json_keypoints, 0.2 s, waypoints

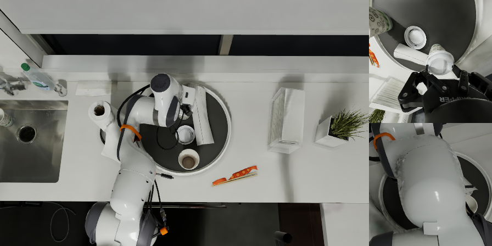R 806 -176 159, 16 -21 -96, 77 64 -1, 77. Camera 359 -236 1389, 28 4 -96, 12 -99 0
{"arm": {"points": [786.5, -151.5, 274.6, 768.4, -207.6, 159.4, 843.0, -145.3, 158.3]}}

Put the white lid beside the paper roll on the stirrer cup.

{"arm": {"points": [783.9, -151.6, 272.1, 782.8, -195.3, 156.8, 826.6, -159.6, 156.7]}}
